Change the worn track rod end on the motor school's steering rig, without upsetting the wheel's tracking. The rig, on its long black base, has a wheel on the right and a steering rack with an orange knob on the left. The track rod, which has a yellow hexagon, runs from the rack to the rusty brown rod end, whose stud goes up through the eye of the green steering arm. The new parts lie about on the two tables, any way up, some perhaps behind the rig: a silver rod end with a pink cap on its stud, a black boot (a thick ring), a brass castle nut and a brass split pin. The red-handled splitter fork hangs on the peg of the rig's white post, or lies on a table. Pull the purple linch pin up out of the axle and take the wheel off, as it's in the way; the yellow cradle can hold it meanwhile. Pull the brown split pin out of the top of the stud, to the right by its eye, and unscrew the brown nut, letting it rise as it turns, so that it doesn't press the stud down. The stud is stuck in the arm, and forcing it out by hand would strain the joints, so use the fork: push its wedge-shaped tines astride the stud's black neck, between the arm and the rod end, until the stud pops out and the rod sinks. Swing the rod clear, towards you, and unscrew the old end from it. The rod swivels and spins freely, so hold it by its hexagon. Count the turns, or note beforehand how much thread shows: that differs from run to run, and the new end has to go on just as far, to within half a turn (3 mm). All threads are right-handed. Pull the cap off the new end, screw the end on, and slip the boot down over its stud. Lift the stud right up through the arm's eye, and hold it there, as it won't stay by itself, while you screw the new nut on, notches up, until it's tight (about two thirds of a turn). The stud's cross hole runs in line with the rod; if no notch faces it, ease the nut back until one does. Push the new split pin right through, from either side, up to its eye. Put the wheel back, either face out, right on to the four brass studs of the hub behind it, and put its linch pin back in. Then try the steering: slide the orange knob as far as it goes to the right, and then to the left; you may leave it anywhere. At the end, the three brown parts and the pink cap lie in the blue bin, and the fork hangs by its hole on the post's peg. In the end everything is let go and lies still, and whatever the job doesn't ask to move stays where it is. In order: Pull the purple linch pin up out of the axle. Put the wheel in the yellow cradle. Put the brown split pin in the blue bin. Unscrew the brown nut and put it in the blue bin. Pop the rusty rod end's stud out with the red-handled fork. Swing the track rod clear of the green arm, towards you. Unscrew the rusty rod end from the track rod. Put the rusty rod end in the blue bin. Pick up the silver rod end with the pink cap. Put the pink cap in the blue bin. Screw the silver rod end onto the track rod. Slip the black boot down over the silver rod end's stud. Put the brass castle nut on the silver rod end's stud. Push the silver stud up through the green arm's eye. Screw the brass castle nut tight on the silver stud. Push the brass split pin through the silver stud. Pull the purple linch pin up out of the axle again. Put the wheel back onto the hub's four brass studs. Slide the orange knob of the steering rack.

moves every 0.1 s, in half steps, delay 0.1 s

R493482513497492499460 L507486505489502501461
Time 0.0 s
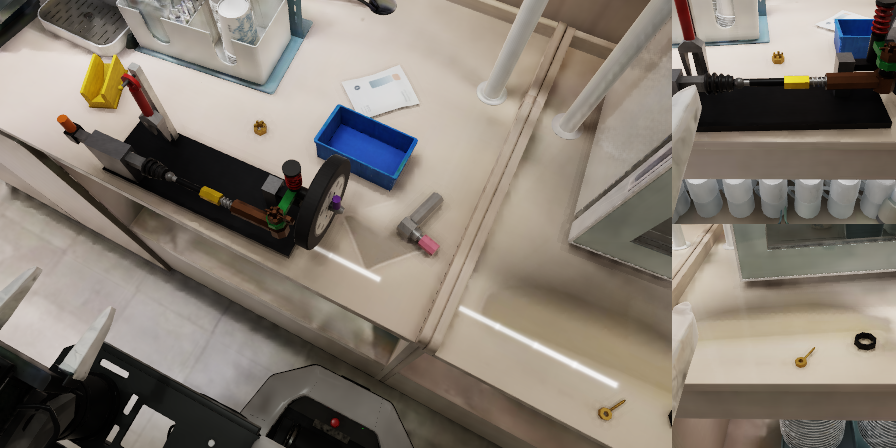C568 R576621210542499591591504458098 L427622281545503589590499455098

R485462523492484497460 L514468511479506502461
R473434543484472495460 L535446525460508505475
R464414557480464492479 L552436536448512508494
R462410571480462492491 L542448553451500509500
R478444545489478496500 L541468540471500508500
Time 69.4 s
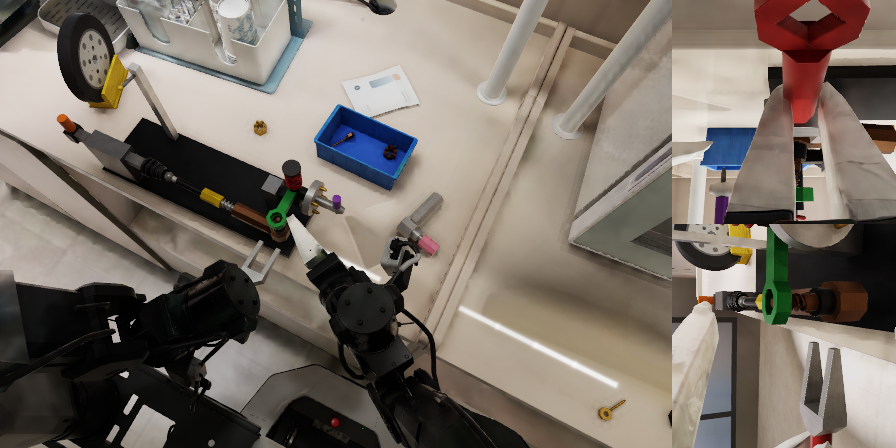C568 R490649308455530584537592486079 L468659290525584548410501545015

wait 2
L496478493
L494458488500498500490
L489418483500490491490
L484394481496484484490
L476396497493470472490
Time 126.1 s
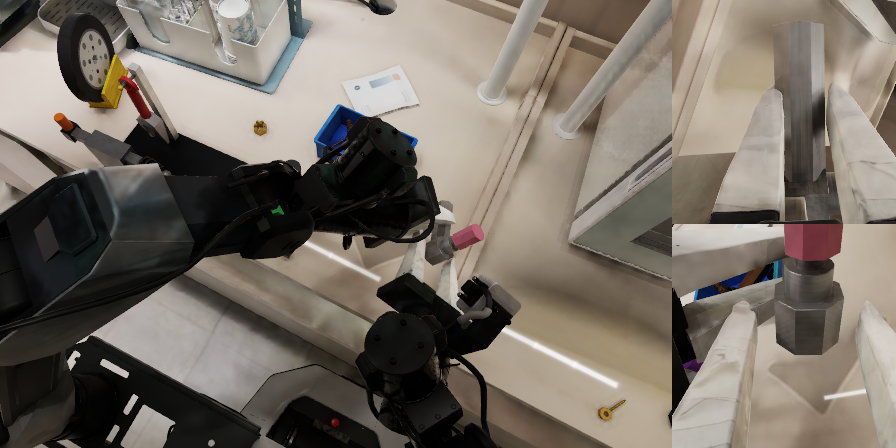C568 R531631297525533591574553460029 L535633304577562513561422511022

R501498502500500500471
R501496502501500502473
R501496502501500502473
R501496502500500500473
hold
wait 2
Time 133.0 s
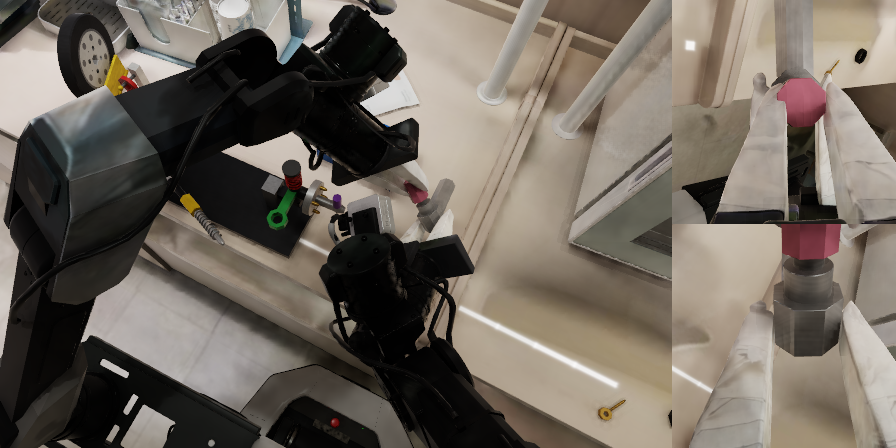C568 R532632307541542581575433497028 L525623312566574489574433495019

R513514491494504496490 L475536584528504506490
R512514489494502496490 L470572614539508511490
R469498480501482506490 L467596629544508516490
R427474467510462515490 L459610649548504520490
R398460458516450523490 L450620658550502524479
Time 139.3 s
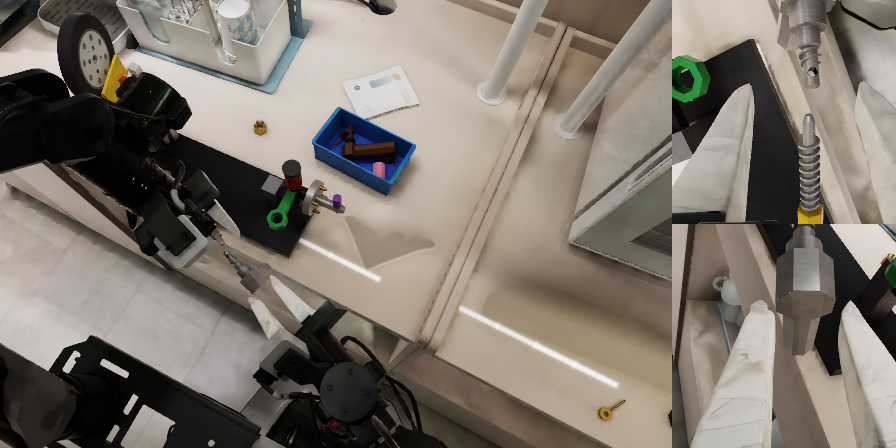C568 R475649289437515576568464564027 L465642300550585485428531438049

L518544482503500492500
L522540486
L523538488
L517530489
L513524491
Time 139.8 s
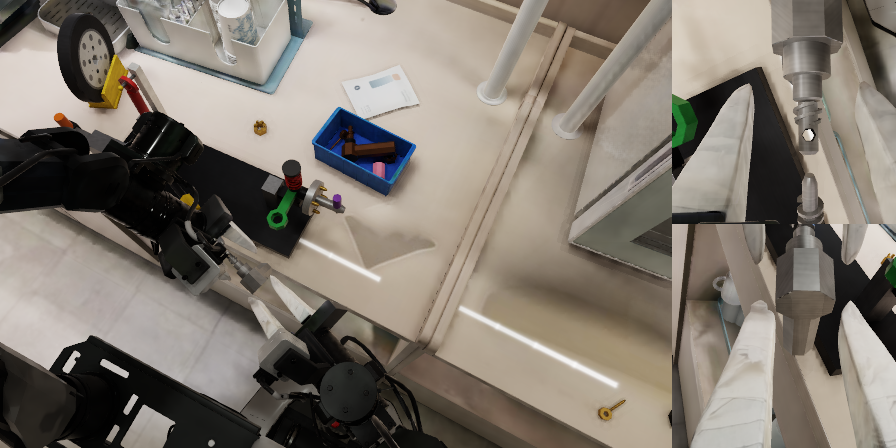C568 R475649289437515576568464564027 L469650297553584487430535438049

L506514495
L503506496
hold
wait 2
L505506497498500501495
L509510495498500501495
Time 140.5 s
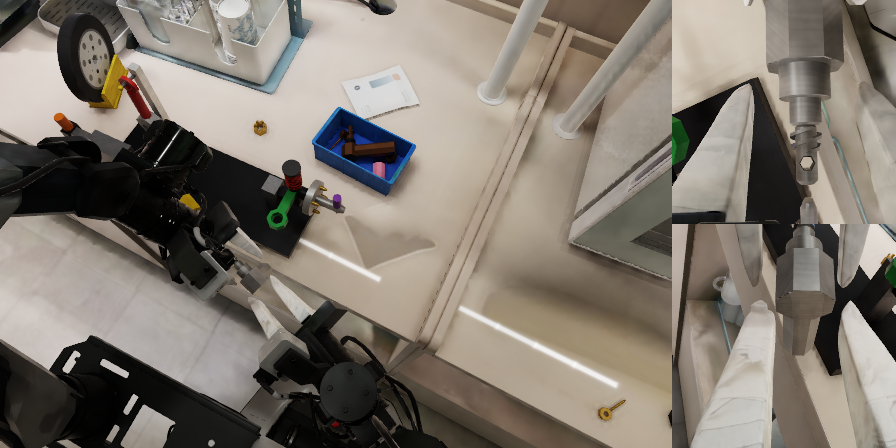C568 R475649289437515576568464564027 L470652297553584486430535438047

L512520492498500501488
L515526490498500501491
L515526490498500501495
L512524492
L508518494
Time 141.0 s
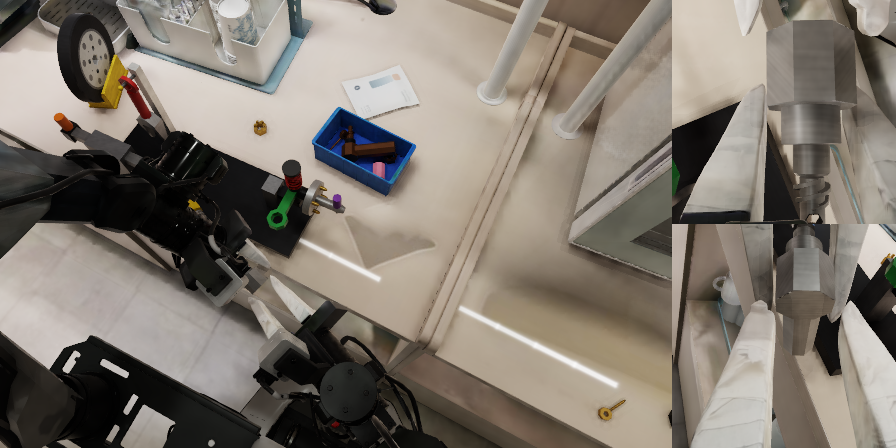C568 R475649289437515576568464564027 L474657295554583486430535437036

L504514495
L504506498
hold
hold
hold
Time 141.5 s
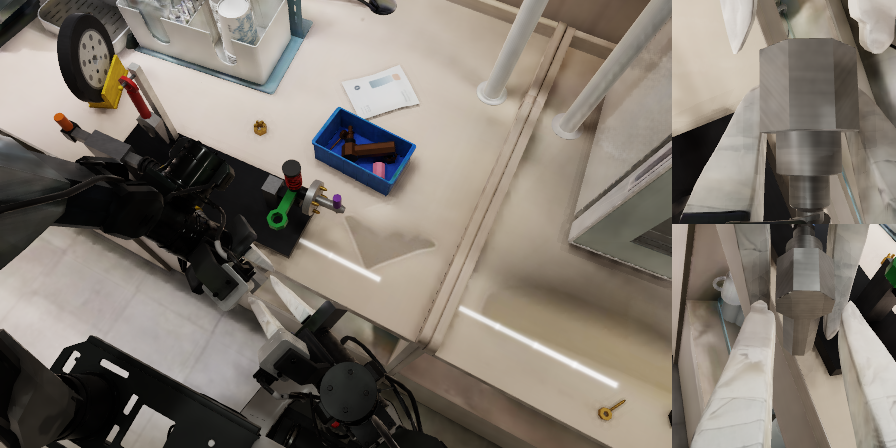C568 R475649289437515576568464564027 L474658295553583486430534437036

hold
L500500500498500501463
L500500500498500501463
L500500500500500500477
L500500500500500500479
L500500500500500500479
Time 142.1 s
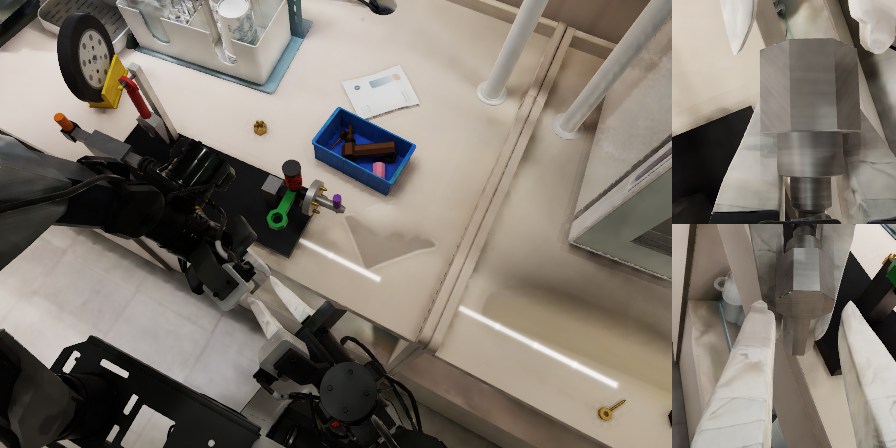C568 R475649289437515576568465564027 L474658295553584485430534437022

L500500500500500500479
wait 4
R500500500500500500514
R500498500500500500514
R500500500500500500512
R502504499
R502506499
R502506499
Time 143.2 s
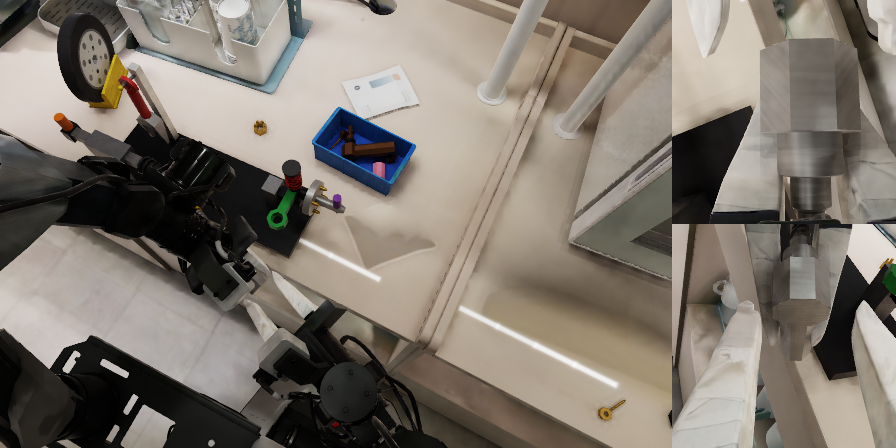C568 R475648289436514576568464564040 L474658295553584485430533437022

R500506500
R499502498
R497498499
R492498506494504496500
R486498512490506494500
R480490517490506494500
R478490518490508494500
R483492515491506496500
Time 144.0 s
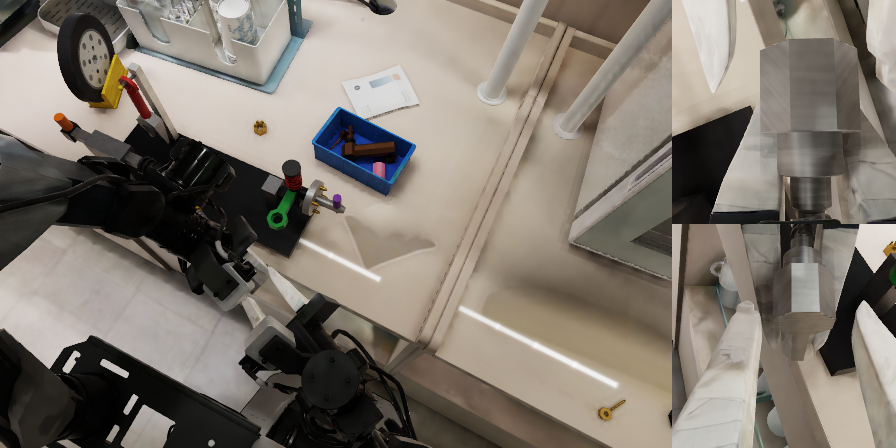C568 R473649292442524578570465563040 L474658295553584485430533437022

R484494508494504496500
R494496505497502499460
R496496500498500501460
R498498501498500501474
R498496501500500500473
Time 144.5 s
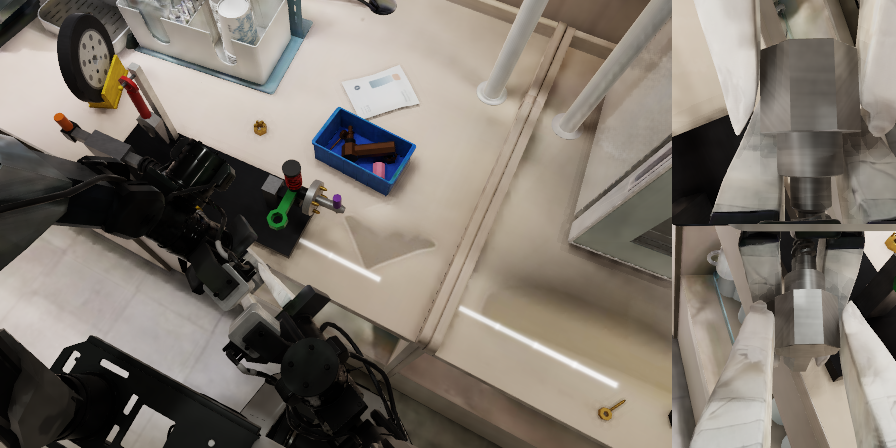C568 R471649293444527578570466562028 L474658295553584485430534437022

R498496501501500502473
hold
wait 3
R524488486500494504490 L500500500500500500514
R549478473499490507490 L500500500500500500514
R570454471501482511490 L500496504502500499513
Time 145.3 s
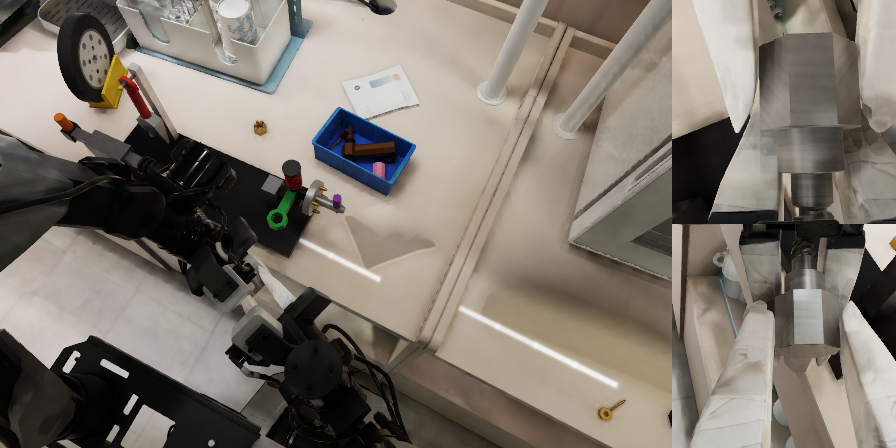C568 R473648289439526575568468566028 L474658294553584485429533437033

R587438485502480513490 L498494505
R592428500503480514490 L485472510
R589426508504478516490 L471454510
R584424520502476517490 L464436514
R582424530502476517490 L461430515
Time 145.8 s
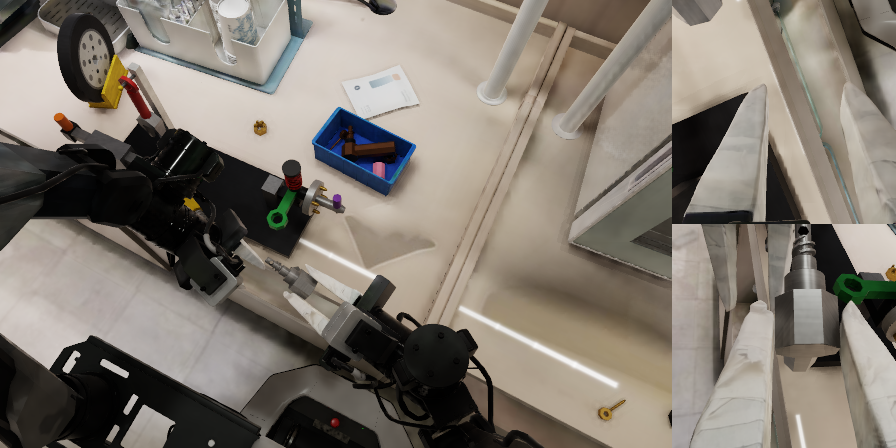C568 R492633288421517559555477581028 L470652295552584484429532438035

R575422542503478519490 L475452513
R568422551505476518490 L491478509
R547438561505480513490 L532470511487492491506
R528450569504486512490 L565446517473484482506
R511476544501492506490 L584430529470480477500
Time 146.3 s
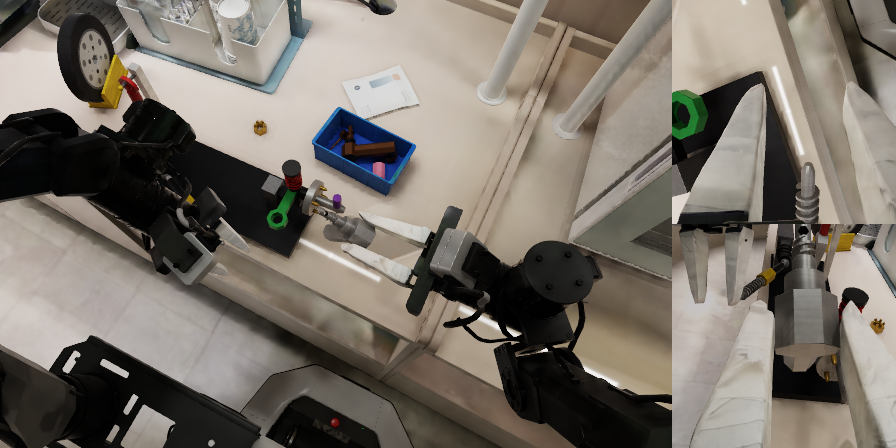C568 R506616300410504543542484589028 L472641299559579482436531430040

R500492518 L587426530469480475500
L590424531469480475500
L589426529468482476500
L575436525473484478500
L563446522479486481500
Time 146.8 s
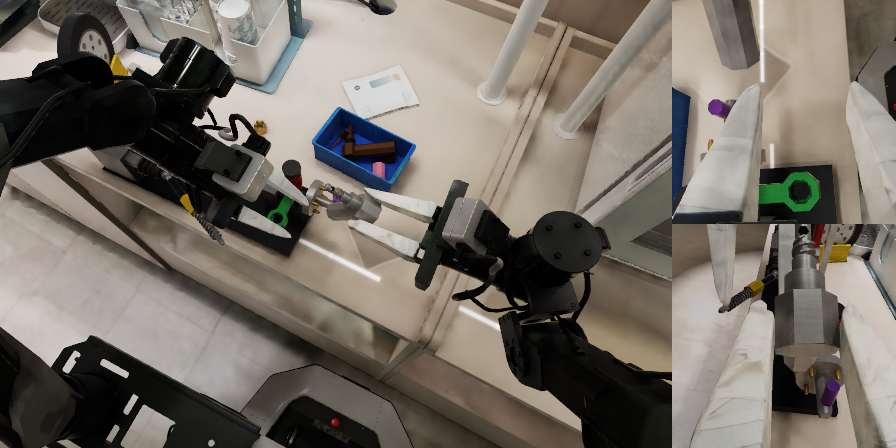C568 R506615303409503542541484590028 L492623306577559475457519412040

L535470511490494489500
L515490503
hold
hold
hold
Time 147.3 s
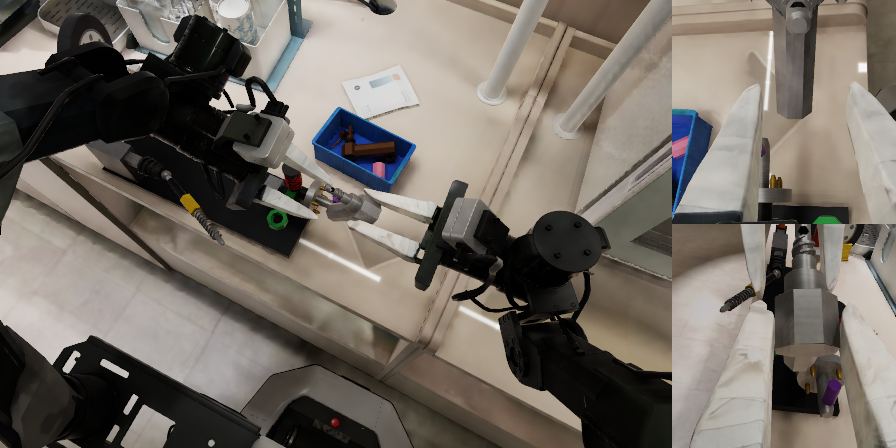C568 R506615302409504542541484590028 L497619307580554475460517410040

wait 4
L507506496498500501495
L512514494497500499495
L522522491
L526528489496502500500
L526526489
L522522491
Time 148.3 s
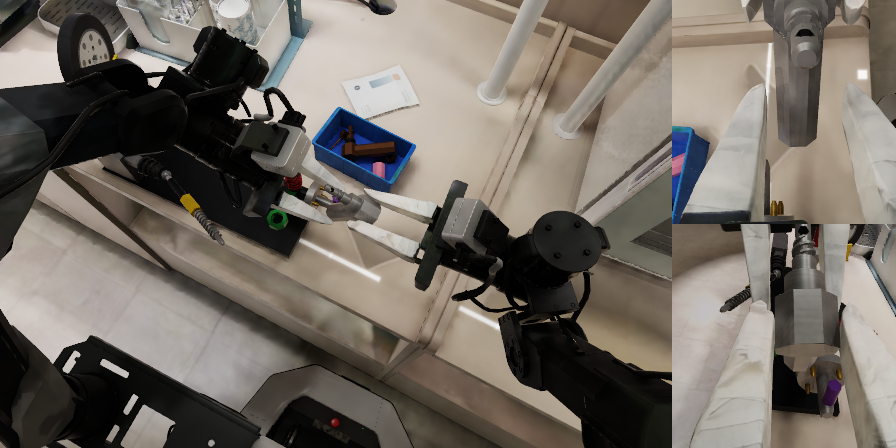C568 R506615302409504542541484590028 L502623306581552473459516410036

L514516493
L511512495
L504508498499498503463
L501504497499500503463
L497502499501500502477
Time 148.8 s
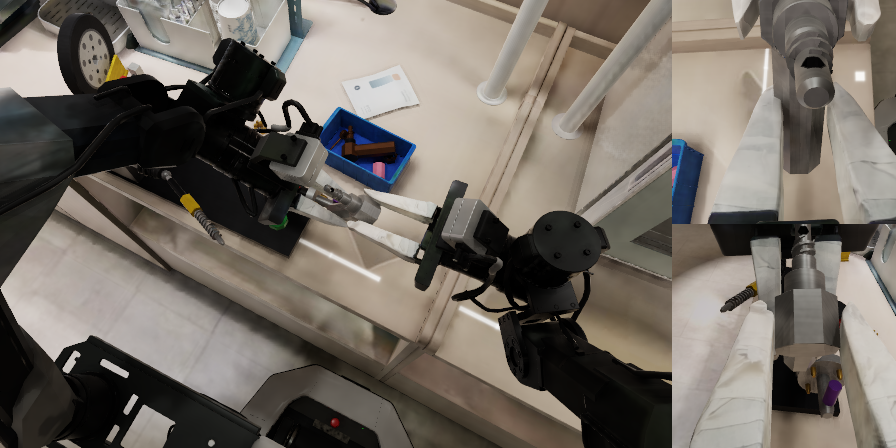C568 R506615302409504542541484590028 L505625305581552473459516410022

L497504499499500503479
L497504499499498503479
L499504498498500501479
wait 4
R502500499500500500515
R502500499500500500516
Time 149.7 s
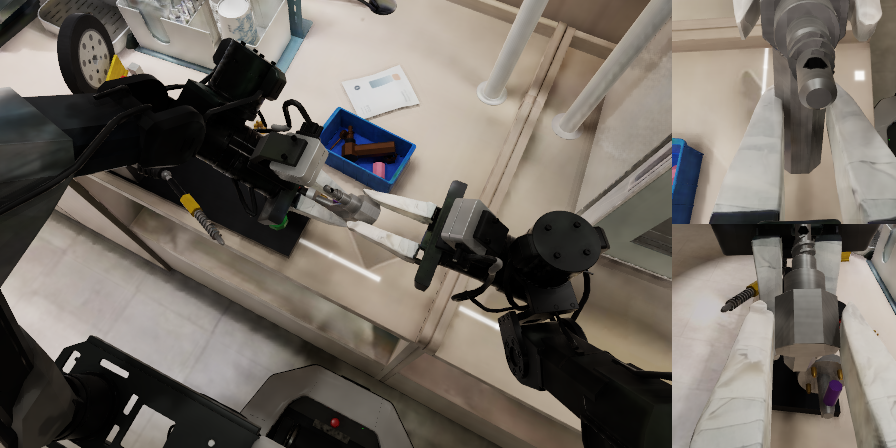C568 R506615302409504542541484590028 L505625305581553473459516410022

R500500500500500500514
hold
R500504500 L500494500
L500494500
L500496500
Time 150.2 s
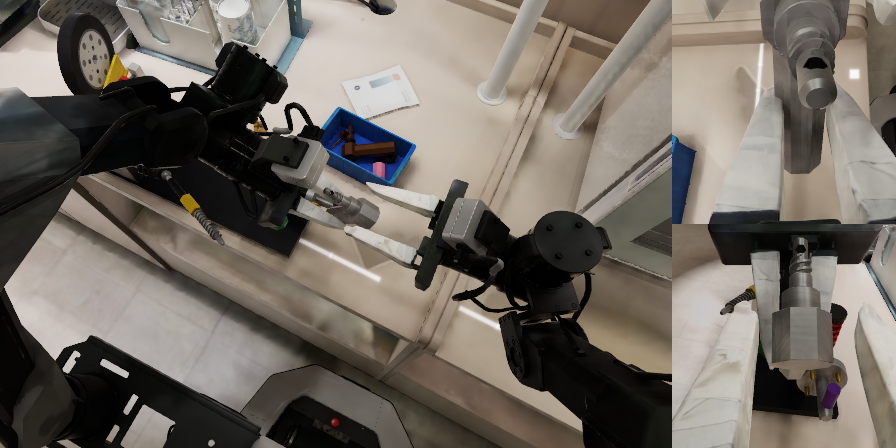C568 R506615302409503542541483590042 L504626304580553472459514410022

R500504500
R501506497
R520502490
R538498483
R554494477
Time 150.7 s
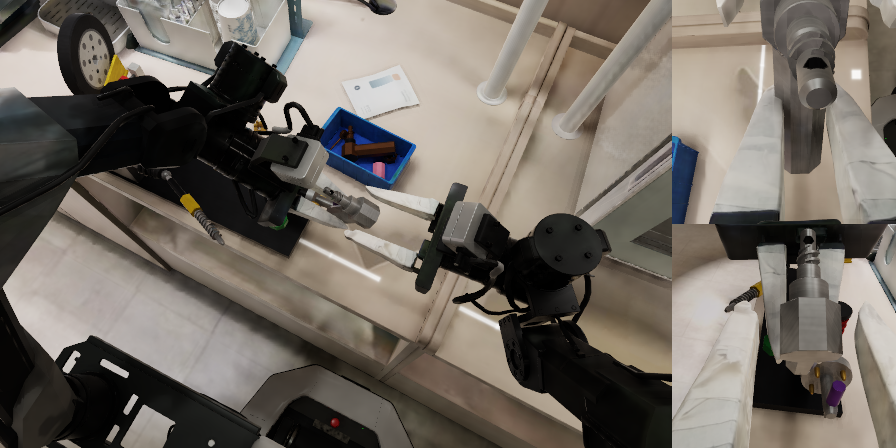C568 R508616300409504540539484591042 L505626305580553472459515410022

R562492475
R538496483 L502496499501498502490
R516500492 L505494497
R534504469489500483506 L531496468506494521490
R560506441479498468506 L556500442510490542490
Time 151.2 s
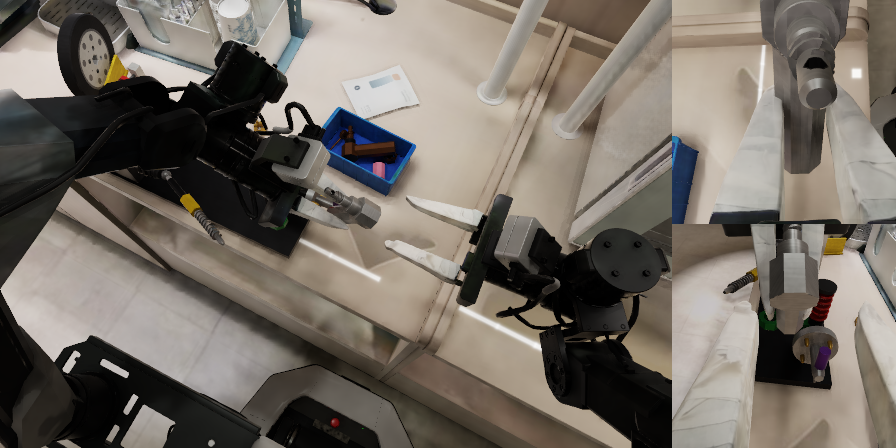C568 R517617296409508541539483590044 L506627304577559477462512408022

R584494422471500461500 L578492415514494549490
R598496410468500455500 L584490413516494550490
R598500401466500455500 L574494424515494544490
R602500392465500453500 L565500433510496538490
R583494408471500461500 L540500459504500521490
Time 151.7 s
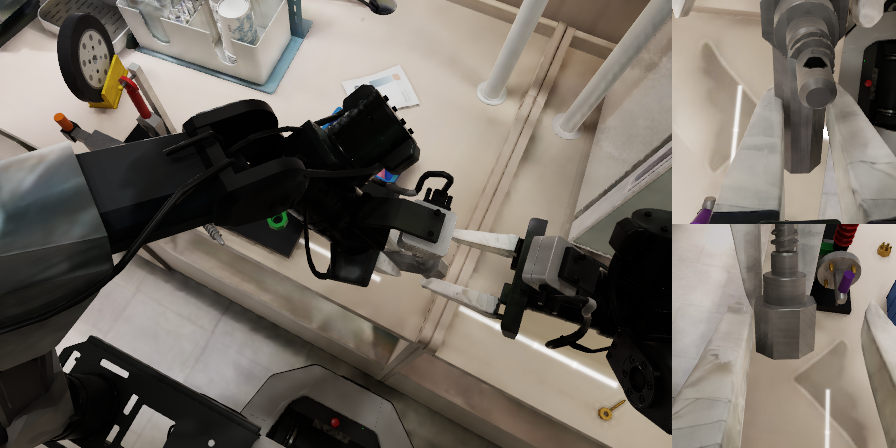C568 R529619287414532538537488592048 L521626287548587491467508406022

R562486428479498472500 L520498478501504506490
R539484449485498483500 L500500496
R518488473492500493500 L502500504
R506494495 L502500504
hold
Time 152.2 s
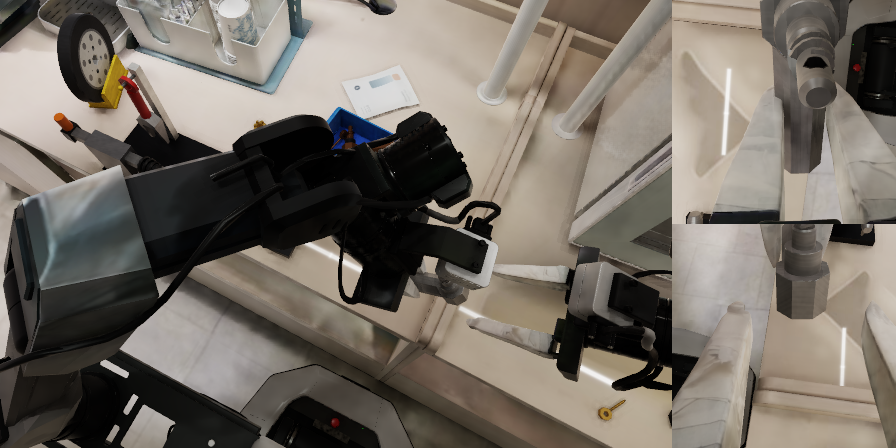C568 R537617278418546535535492593048 L524626284545589490465507407022

hold
hold
hold
R493508504498500501494
R485516505498500501494
R479524511
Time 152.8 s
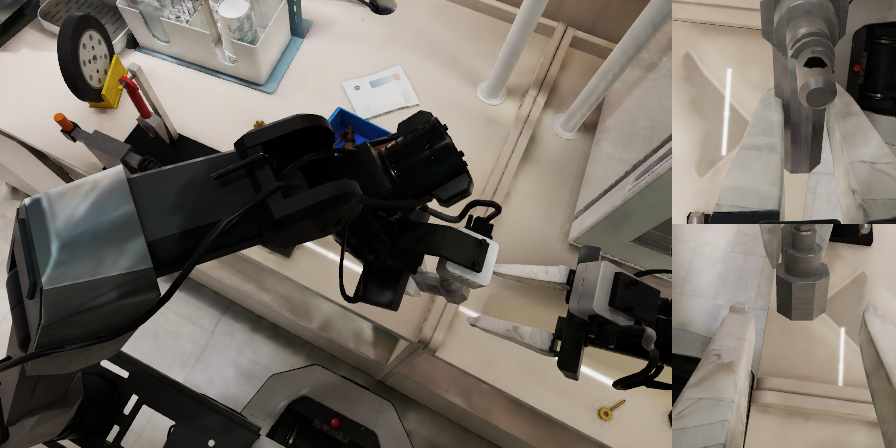C568 R536617279419546536536491593043 L524626284545589490465507407022

R470530511496500502500
R471526510
R472520507
R480514505
R487510505
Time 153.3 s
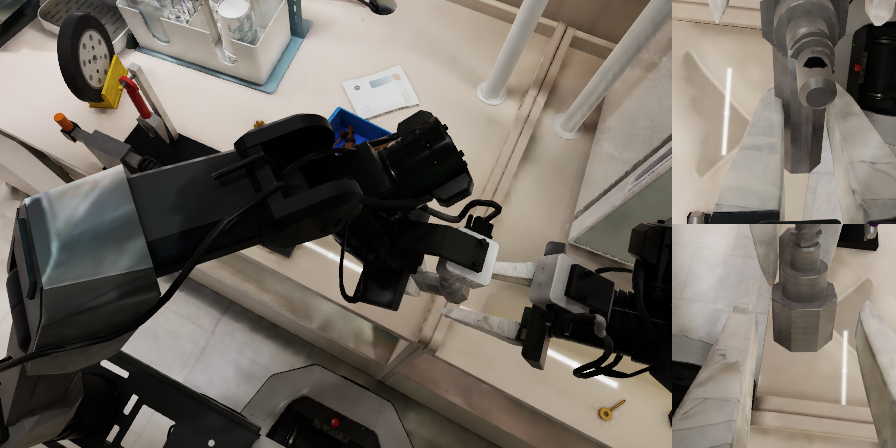C568 R530622281418546535536492593043 L524626284545589490465507407022

R494508501497500499460
R496506500497500499460
R497504499498500501471
R498504501498500501473
R498502501498500501473
